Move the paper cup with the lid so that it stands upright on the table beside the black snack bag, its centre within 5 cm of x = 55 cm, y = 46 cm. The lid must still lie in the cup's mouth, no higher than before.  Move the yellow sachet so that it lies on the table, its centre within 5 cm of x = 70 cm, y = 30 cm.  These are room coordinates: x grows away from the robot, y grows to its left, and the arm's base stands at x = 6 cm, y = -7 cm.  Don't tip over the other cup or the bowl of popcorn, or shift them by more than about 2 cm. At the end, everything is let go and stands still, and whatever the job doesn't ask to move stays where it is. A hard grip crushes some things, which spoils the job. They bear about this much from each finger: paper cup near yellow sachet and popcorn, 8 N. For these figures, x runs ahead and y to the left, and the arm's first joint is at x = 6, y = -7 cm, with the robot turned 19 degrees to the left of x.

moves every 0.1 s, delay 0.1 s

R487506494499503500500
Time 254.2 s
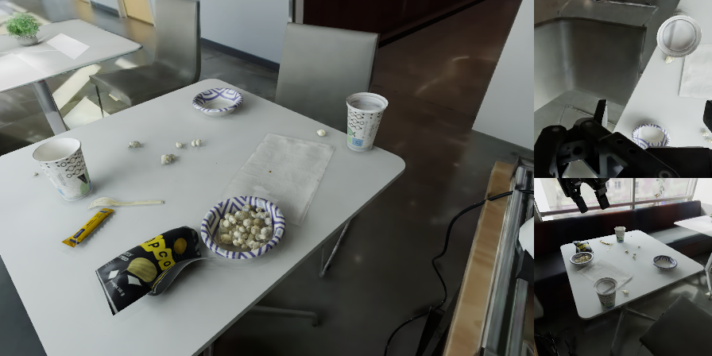C538 R568525439491595531456524413088e640449320

R475511489497507500500
R471513488497508500500
R464517485496510501500
R461519485495512501500
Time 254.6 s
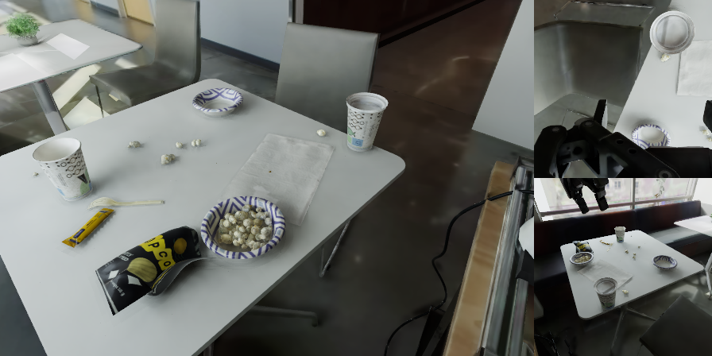C538 R563527436493595530452523415088e638448321

R457519484494514502500
R465514490495511502500
R463513491495512502500
R461513491495513502500
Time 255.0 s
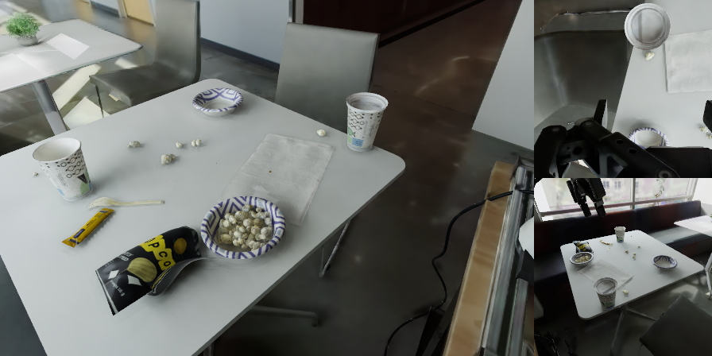C538 R553533431495597526443518420088e632446324

R456515489494516502500
R464511492495512501500
R463512492494513501500
R461513491494515501500
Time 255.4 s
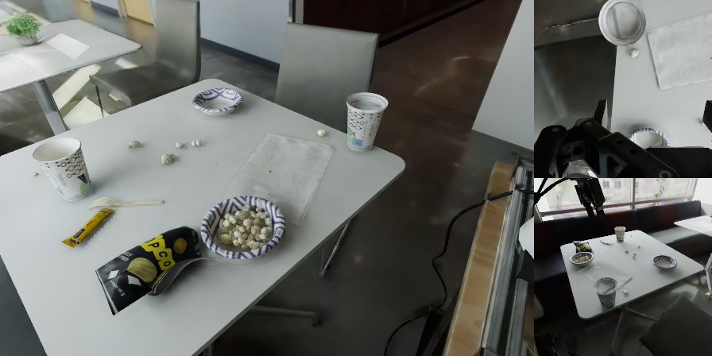C538 R543537427497598522434514427088e626444328

R460514488493516501500
R456516485492518501500
R454517484491519501500
R459515486492518500500
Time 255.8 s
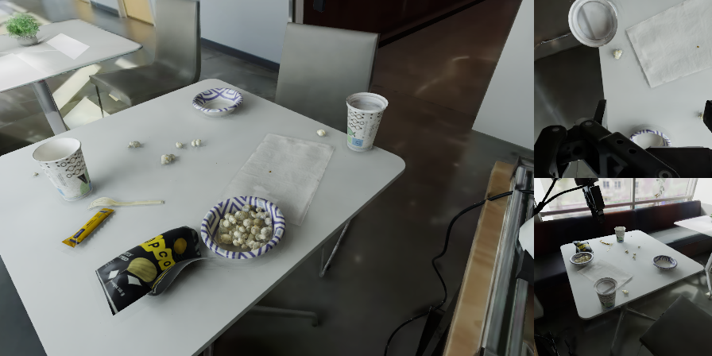C538 R533541423498599517423509437088e619443333

R458515486491518500500
R457516485491519500500
R461514487491517500500
R460515486491518500500
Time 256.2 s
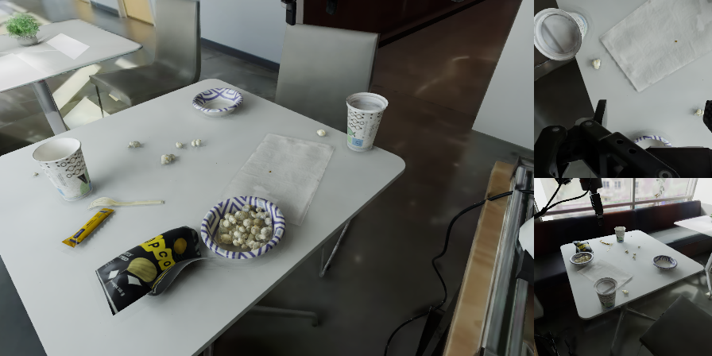C538 R522547418499599510413504450088e611443339

R458515485491520500500
R462513486492518500500
R460514485491518500500
R458515484490519500500
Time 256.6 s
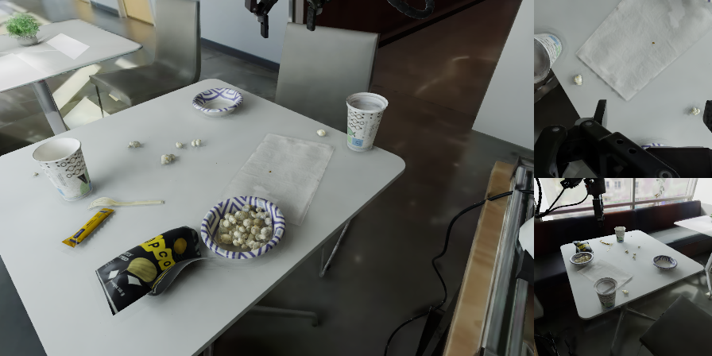C538 R511551414498600504406500466088e603444344

R463513486491517500500
R461514485491518500500
R459515484491519500500
R463513485491517500500
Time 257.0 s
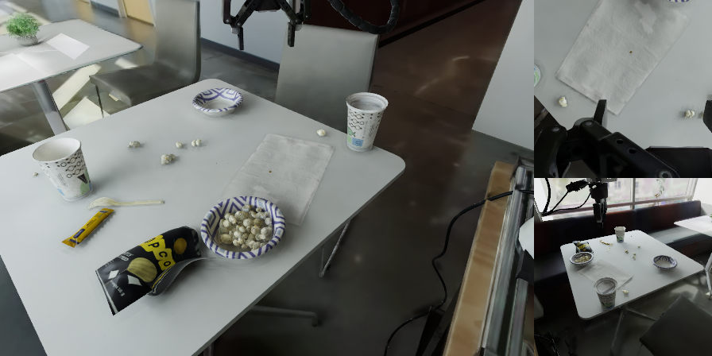C538 R501556409497600497402497482088e596446348

R460514484491518500500
R458515484491519500500
R462513485491517500500
R459515484491518500500
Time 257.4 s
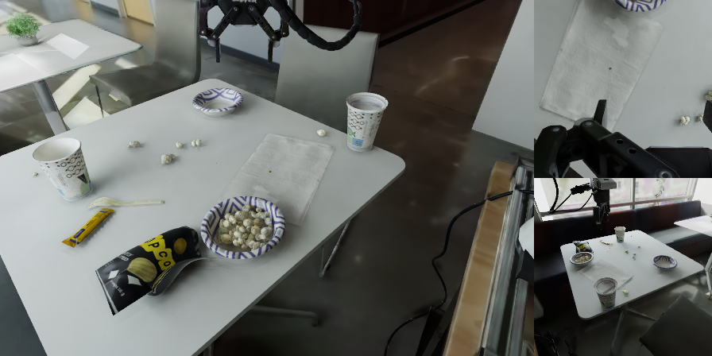C538 R491561405495599490400495499088e589449352

R457516484491519500500
R460514485492517500500
R457516484492517500500
R455517484491518501500
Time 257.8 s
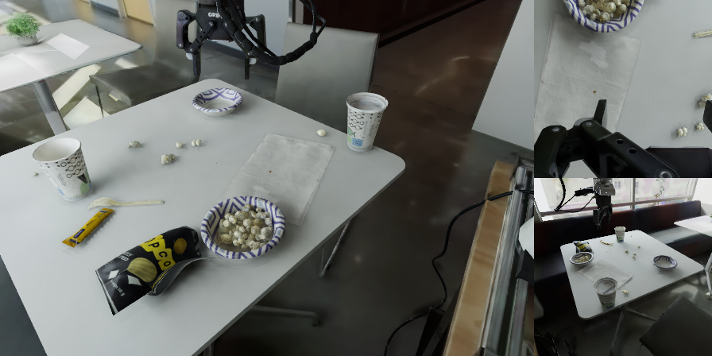C538 R481565400493598484401495516088e582452356

R456516485492518501500
R453517485492518501500
R451518485493518502500
R450519484493518502500
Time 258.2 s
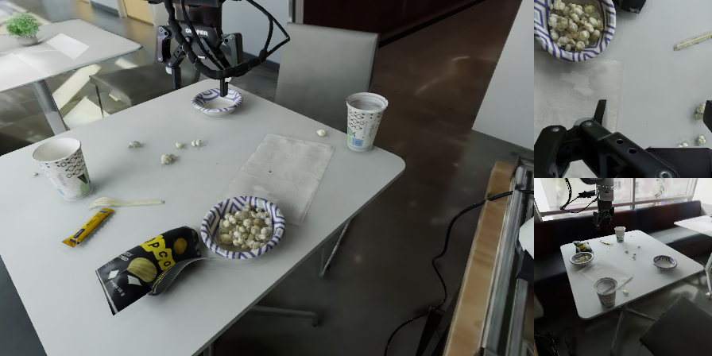C538 R471570395489597479405497532088e575457358

R449520483493518502500
R449520483493517502500
R448520483493517502500
R459515489494513502500
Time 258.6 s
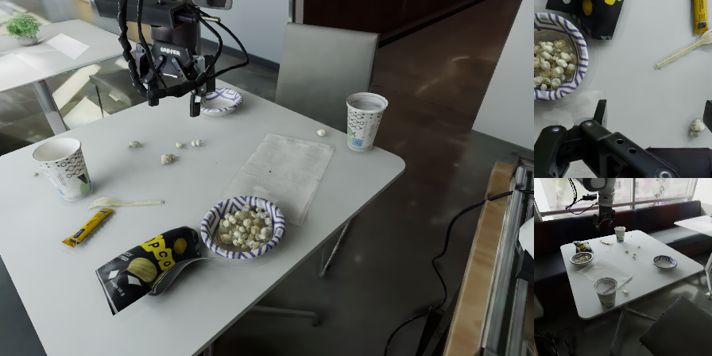C538 R459576389485596475412498547088e567462360

R459515489494513501500
R457516488494513501500
R452518485494514502500
R460515487496511502500
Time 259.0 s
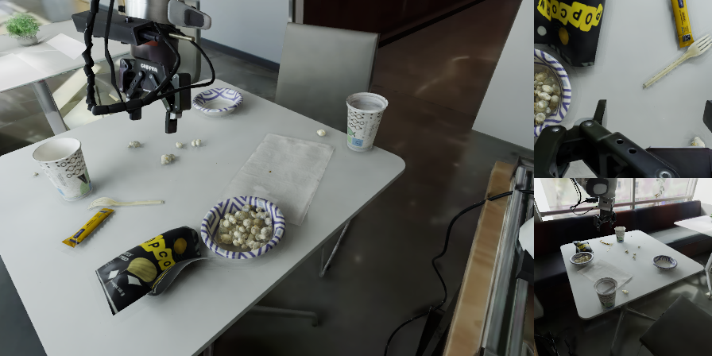C538 R449581386481594472418500557088e561468361

R459517486497508502500
R458518486497506501500
R453519485497505501500
R461516488498504501500
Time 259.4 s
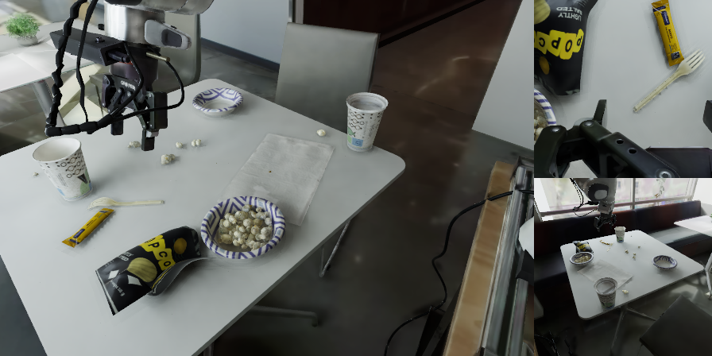C538 R440586381479593471421501562088e555475361

R462519488498503501500
R464519489
R465518490
R468517491
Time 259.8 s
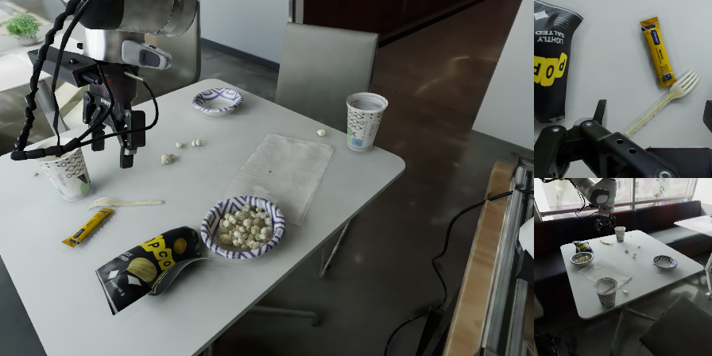C538 R431592377478593470422501563088e549483361

R475513494
R480512496
R485510498
R487509498
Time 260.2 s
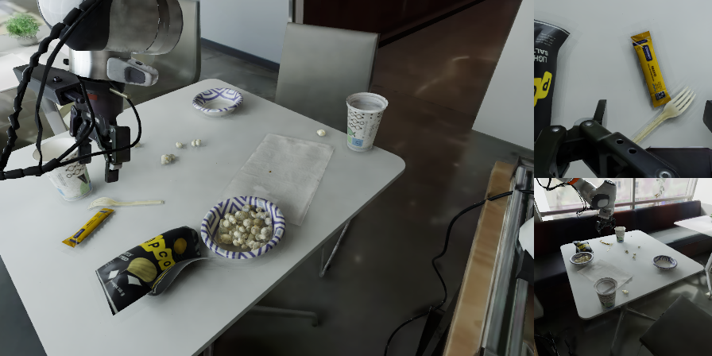C538 R425597374476592470423501563088e545490360

R489508498
R491508498
R492507498
R492507498
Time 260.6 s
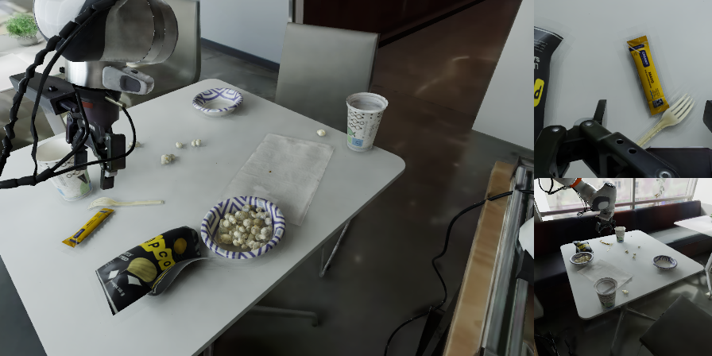C538 R422600373476592470423501563088e543493360

R493506499
R494503500
R496501501
R497500502
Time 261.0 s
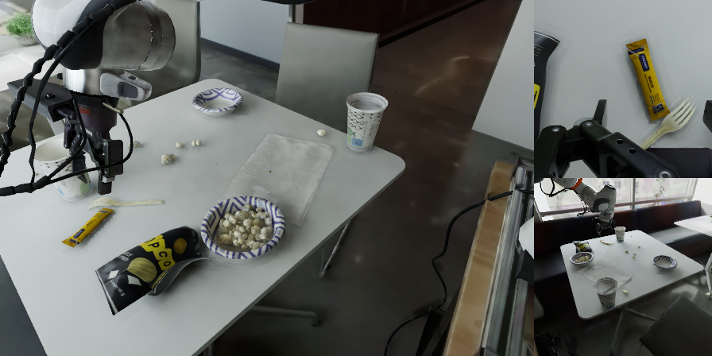C538 R421601372476592469423501563088e542495360

R498499502
R498499502
R499499501
R499500501
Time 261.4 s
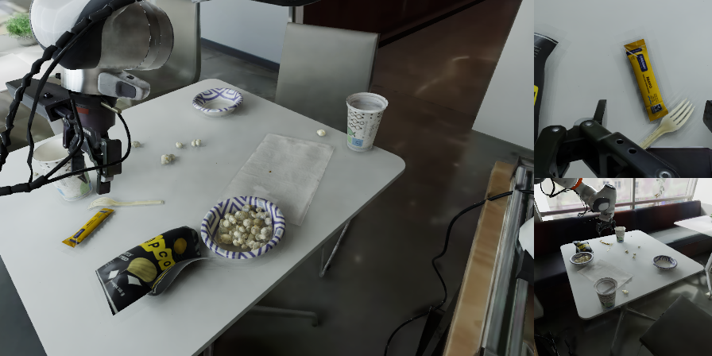C538 R420601372476592470423501564088e542496360

hold
hold
hold
hold
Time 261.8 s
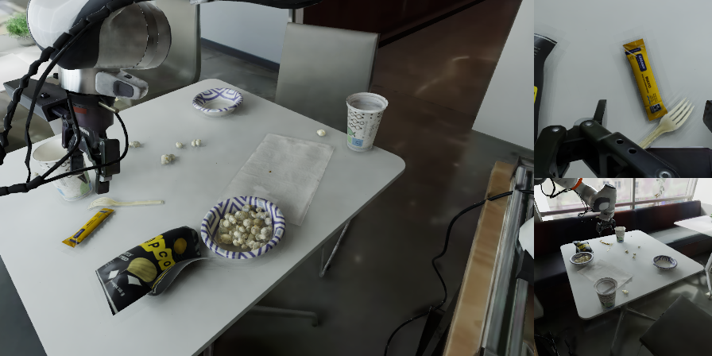C538 R420601373477593470423502564088e541497360

hold
hold
R494512496502501499464
R488524492503502498464
R485535489504504497466
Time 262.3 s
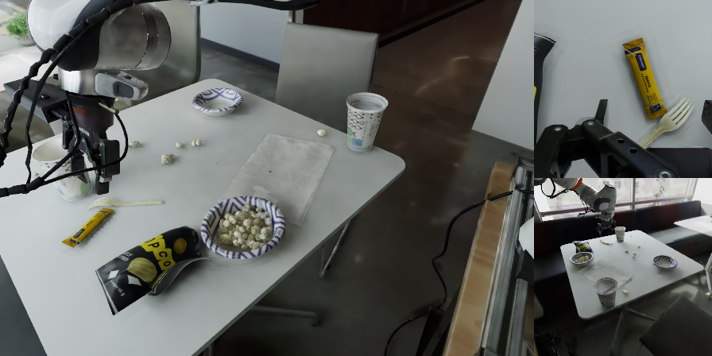C538 R420602372478593471424502565081e541498359

R484542488505504497476
R486540491504503498485
R487535494503502499495
R488528498
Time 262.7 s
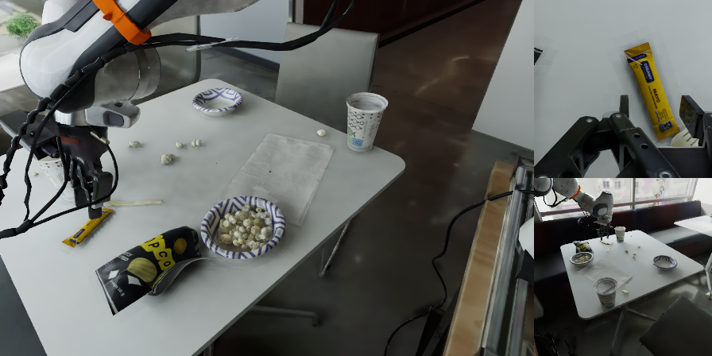C538 R417613368481595475425502567051e537507356

R490523500
R492517500
R494512500
R496507500
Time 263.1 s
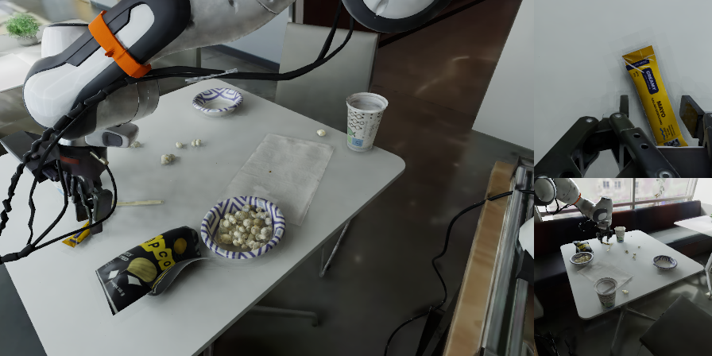C538 R416621367481595476426502567052e536514355

R497504501
R497502501500501501460
R497501502500501501460
R497501502500501501460
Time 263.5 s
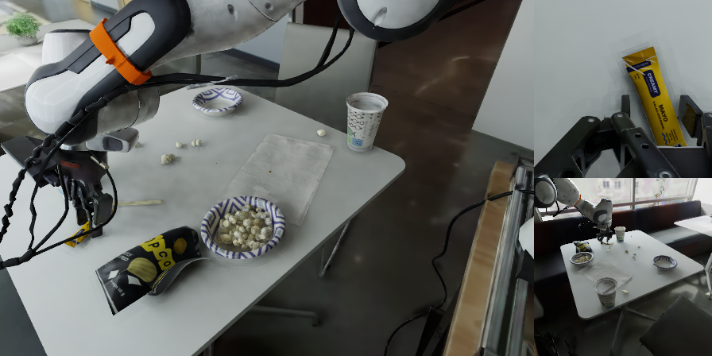C538 R416622366481595476426502567045e535516355

R498502501500501501460
R499502501500501501469
R500503501500501501475
R500503501500500501475
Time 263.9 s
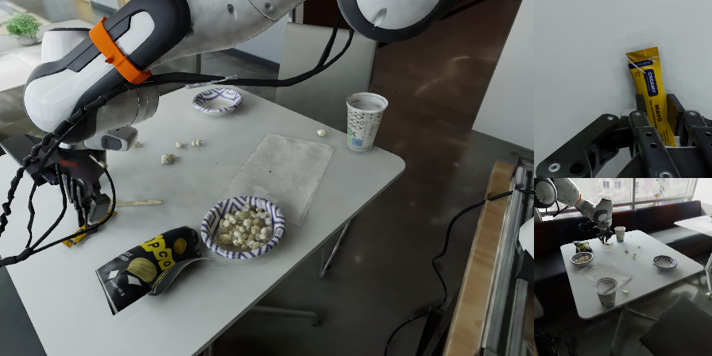C538 R415621367481595477426502567025e535516355

R500503501500500501475
R500503501
R500503501
R500503501
R501503500
R500497497
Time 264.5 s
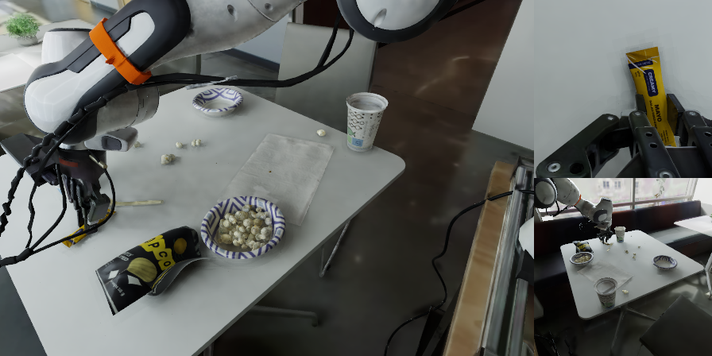C538 R415621367480595477426501568025e535516355

R500492494
R502479495
R505467496
R512450503
R519436509
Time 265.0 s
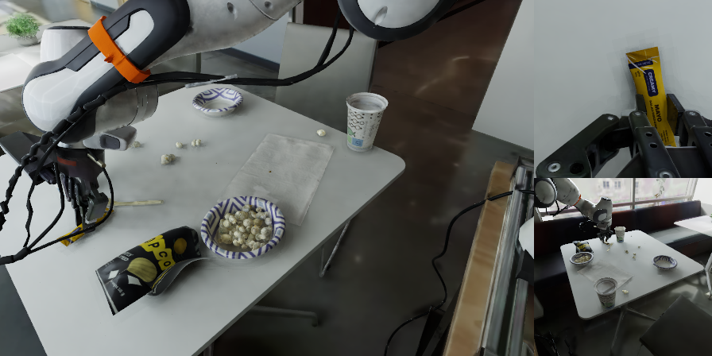C538 R414620367479595477426500568025e536515355

R520445509
R521459505
R520476499498499497490
R517487495498498497490
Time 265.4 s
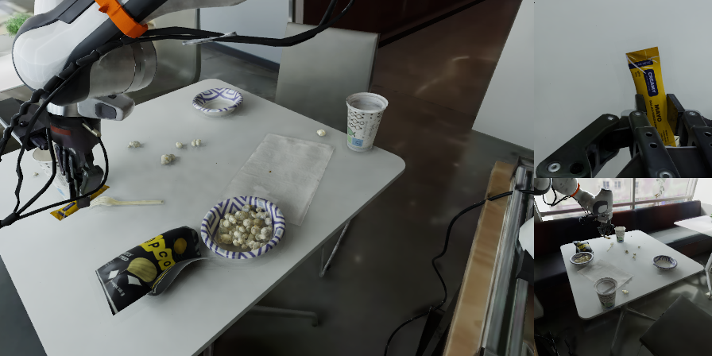C538 R415607371478595478427499569025e538505355

R514490494498498498490
R511489495498498498490
R509488495
R507490496
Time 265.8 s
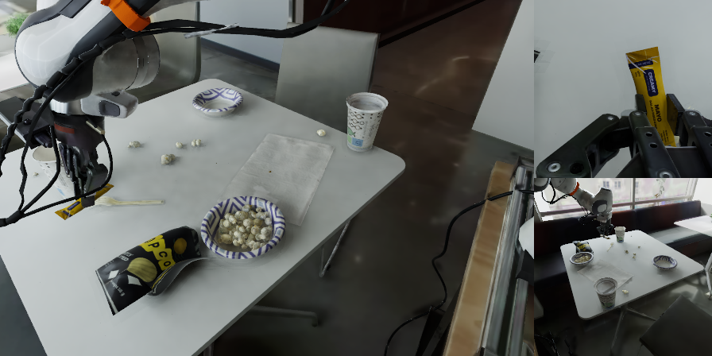C538 R417607370479595478427500569025e538502355

R506494497
R504499499
R502502500
R500503500
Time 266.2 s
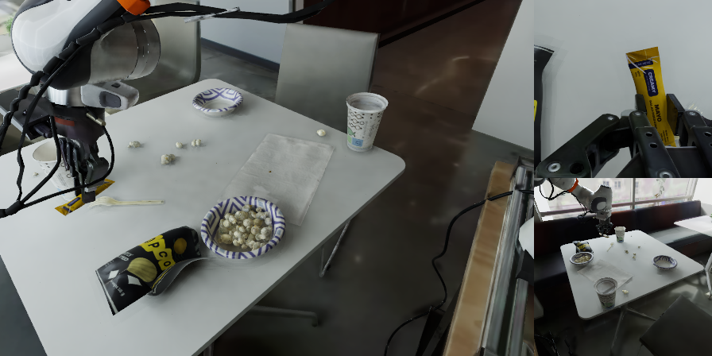C538 R419604369480595476426501568025e539499355

R498503500
R497501500
R496501500
R496501500
R496501500
R496501500
R496501500
R505496511
R513492522
R523492533500498501490
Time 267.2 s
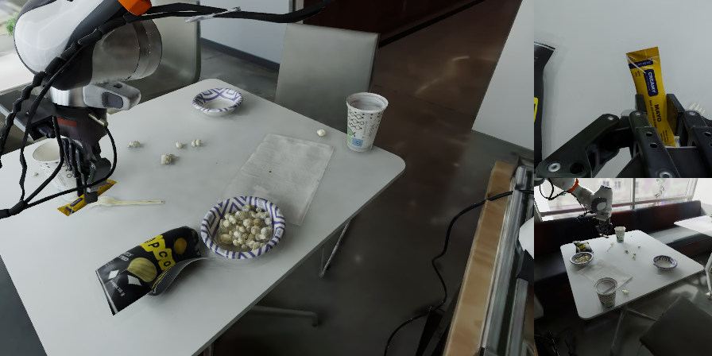C538 R420604370481595476426502567025e540499356

R531493539500497500490
R535494537500497500490
R538496535500496499490
R539498532500495499490
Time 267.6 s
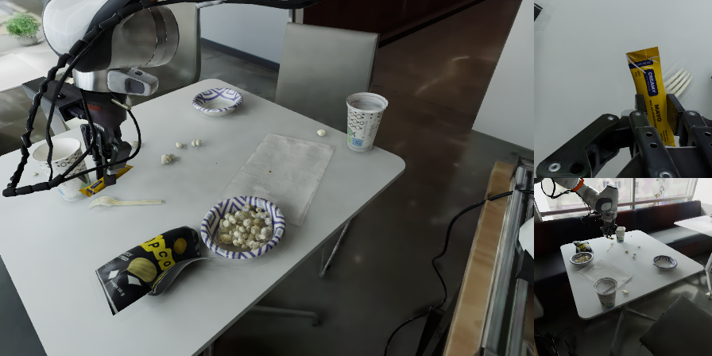C538 R425604382480595476425501566025e542496361

R538499529500495500490
R538501529500495500490
R538502530500496500490
R536503529500496500490
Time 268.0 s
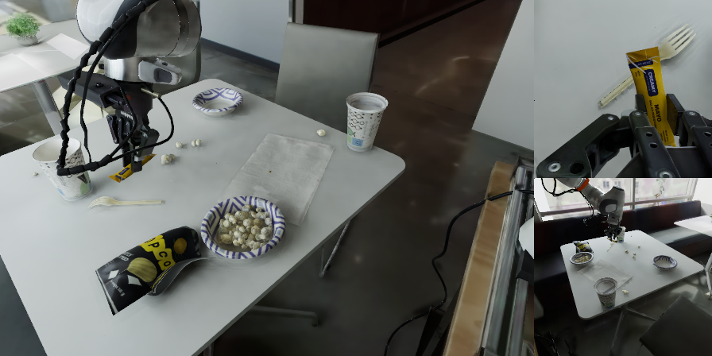C538 R434605393482595475422501562025e545493366

R535509528500496500490
R534513527500496500490
R531516524500497501490
R522512515
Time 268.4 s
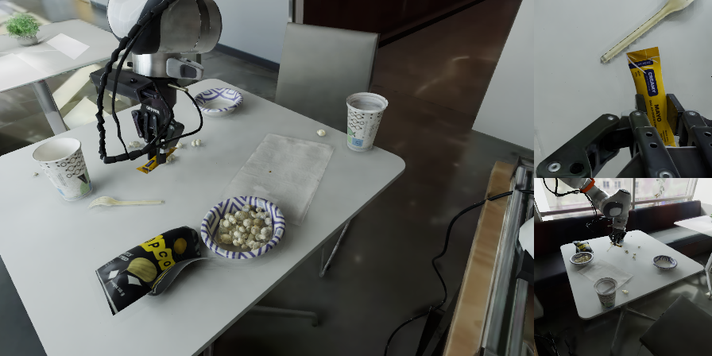C538 R444608404484595474419502559025e548492370

R514515509
R508517504
R505520502
R504521502
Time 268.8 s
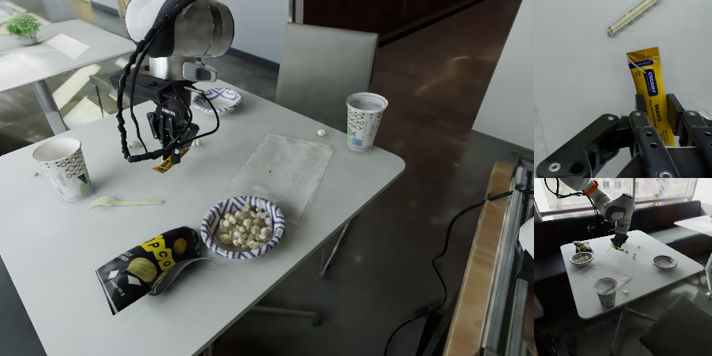C538 R449612407484595473419503558025e549492373

R503519503
R502516503
R500514503
R499512502
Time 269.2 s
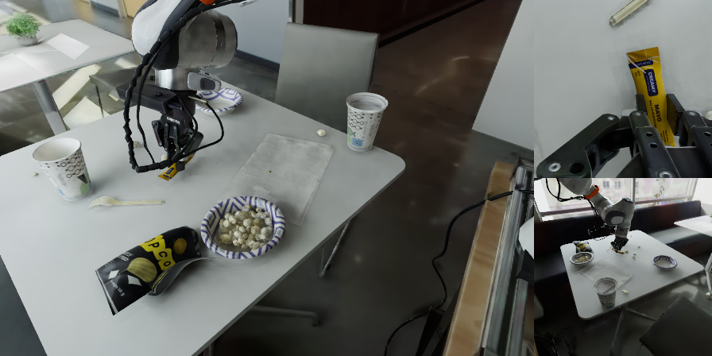C538 R450617408485595473418503558025e548494373

R498512502
R498513502
R497510502
R497507502501500502515
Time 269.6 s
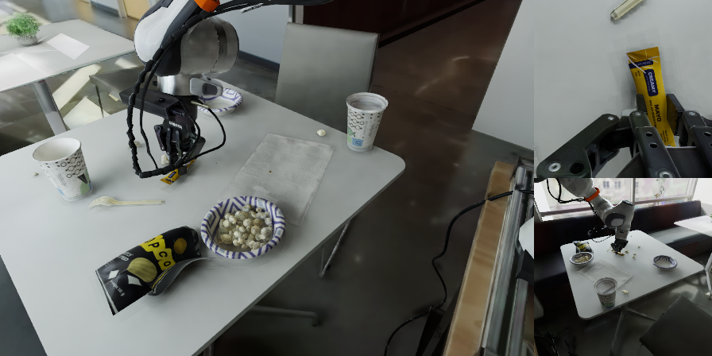C538 R451620408485595473418503558025e548495374

R496504502501500502515
R495503503501500502515
R495502503501501502509
R495503503
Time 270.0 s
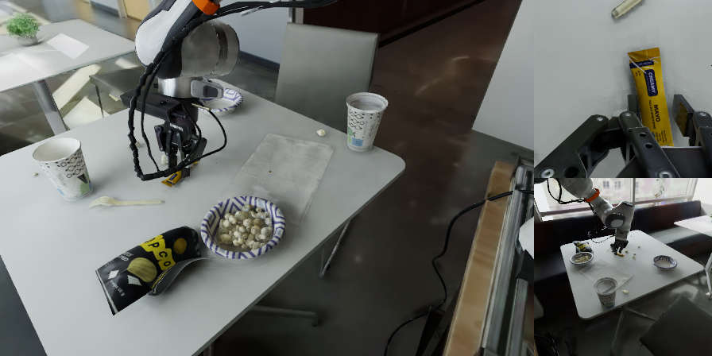C538 R451621408485595473418503558039e548496374

R496503502
R498503502
R499502501
hold
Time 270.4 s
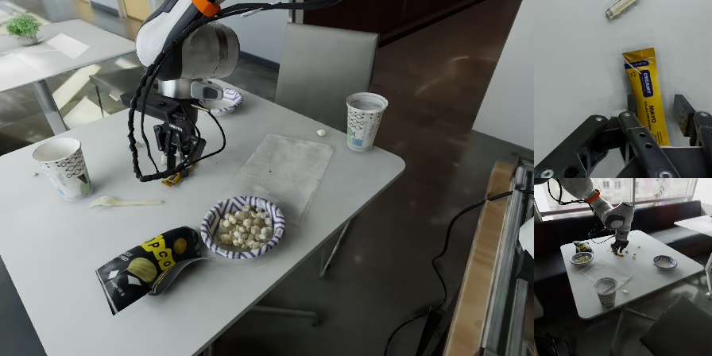C538 R450621408483595474419502558040e548496374

hold
hold
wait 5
R503484500500499500540
R506469500500499500540
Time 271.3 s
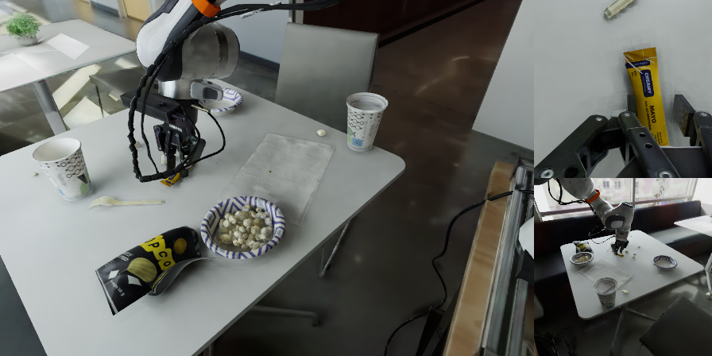C538 R449621408483595474419501558041e548496374

R518451501500500500540
R532436501499501500537
R554433500498506502528
R552449495497505501519
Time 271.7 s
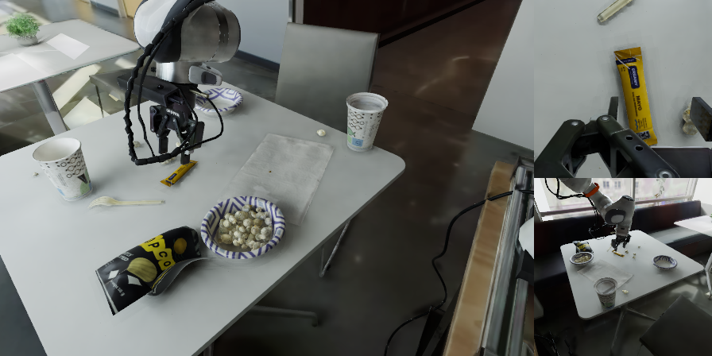C538 R449611411480595476420498559073e551490374

R562453493496508503511
R562464492497509504500
R564469491497511505500
R565471492497511506500
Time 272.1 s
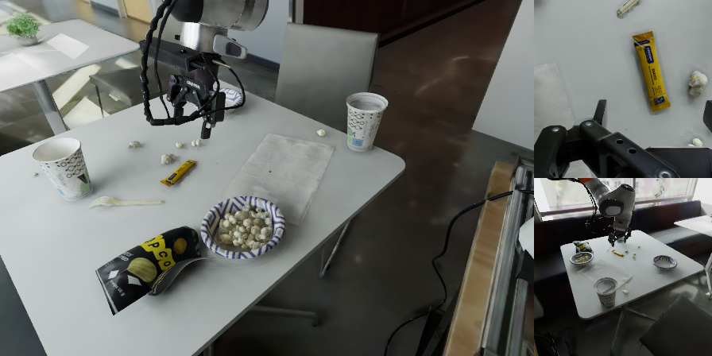C538 R461599413474593474425497566088e561475373

R552477491498509504500
R552478491498509505500
R552479492498510505500
R556479493498512507500
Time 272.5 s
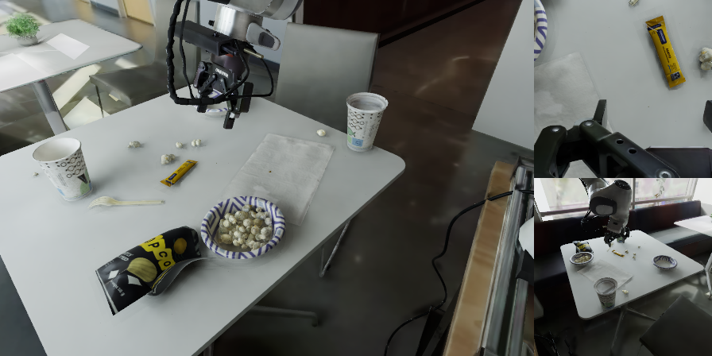C538 R474593414466591475432495573088e570465371

R548482494499509505500
R550482494499510505500
R551482494498511506500
R556482495498513507500
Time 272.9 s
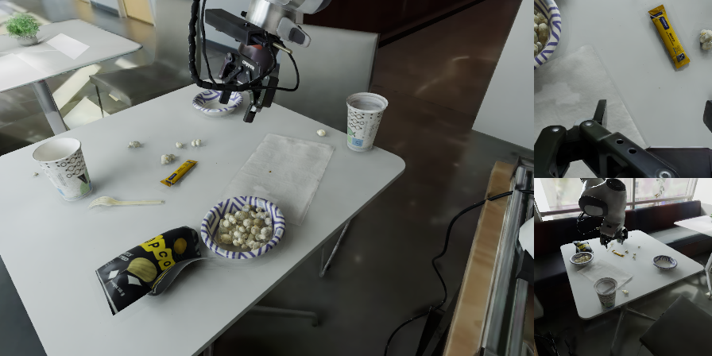C538 R485589415457587477440492580088e579459368

R547485495499510505500
R549486495499511505500
R549485495498512506500
R553486495498514508500
